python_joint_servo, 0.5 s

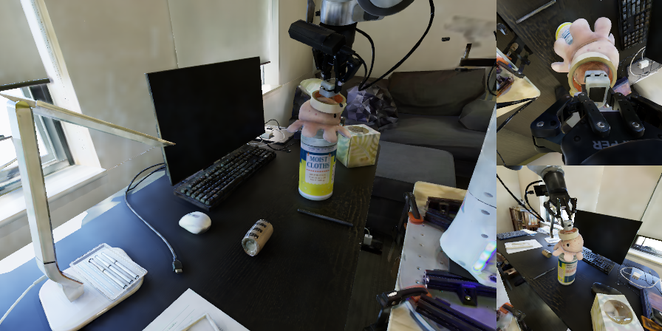R joints -6 -37 -3 -153 -27 125 120, 375 -136 345, 13 -37 -92, 90 -35 27, 35. Camera 161 606 483, 50 -74 -44, -84 -54 -5
arm.servo_j([-0.107, -0.648, -0.055, -2.679, -0.476, 2.185, 2.099])
arm.gripper.move(0.035)

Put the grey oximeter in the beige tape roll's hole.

arm.servo_j([-0.112, -0.637, -0.055, -2.693, -0.480, 2.208, 2.109])
arm.gripper.move(0.000)
